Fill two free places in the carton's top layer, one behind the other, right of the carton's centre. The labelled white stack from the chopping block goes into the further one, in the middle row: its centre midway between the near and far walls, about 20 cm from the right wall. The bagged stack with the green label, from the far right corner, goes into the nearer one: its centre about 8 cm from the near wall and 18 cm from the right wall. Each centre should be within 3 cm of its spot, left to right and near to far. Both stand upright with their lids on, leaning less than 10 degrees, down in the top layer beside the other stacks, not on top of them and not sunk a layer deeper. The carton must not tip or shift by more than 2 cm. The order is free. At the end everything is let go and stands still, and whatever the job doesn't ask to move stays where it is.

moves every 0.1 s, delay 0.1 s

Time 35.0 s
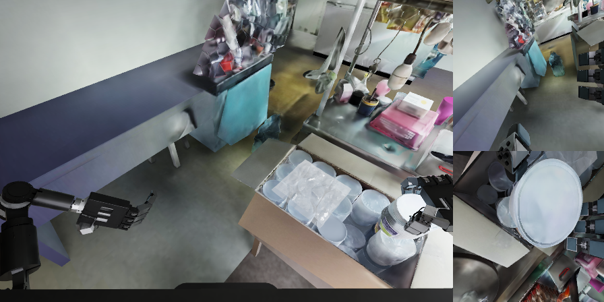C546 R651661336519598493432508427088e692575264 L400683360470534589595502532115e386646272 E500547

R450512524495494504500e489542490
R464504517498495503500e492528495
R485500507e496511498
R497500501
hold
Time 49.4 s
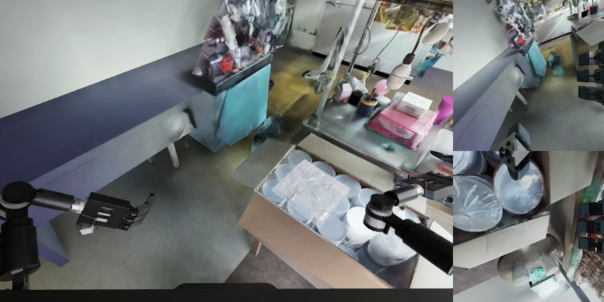C546 R687688358506590456406520527114e651633283 L400683360470534589595502532115e386646272 E500547

R477509487490513513500e484499522
R484505493494507508500e490499513
R494501498498503503500e496499505
hold
hold
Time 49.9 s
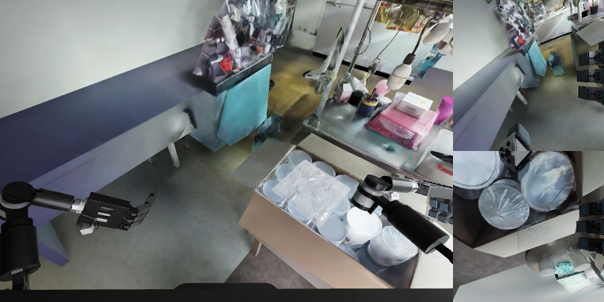C546 R680691353485582445410511541114e644633292 L400683360470534589595502532115e386646272 E500547

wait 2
R499506501
R498512502
R497514503
R497513503e482507498
R498509502e482508497
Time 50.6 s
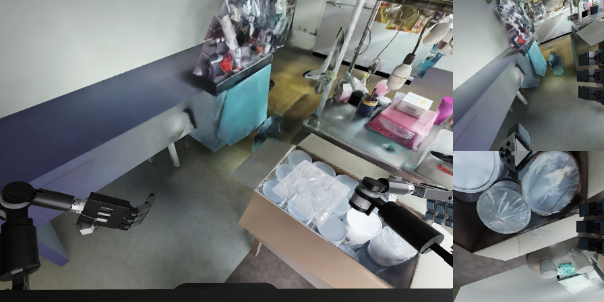C546 R679696354484583446410510542114e641634293 L400683360470534589595502532115e386646272 E500547

R498510500
R499511500
R499509500
R499506500
R498503500e489504497
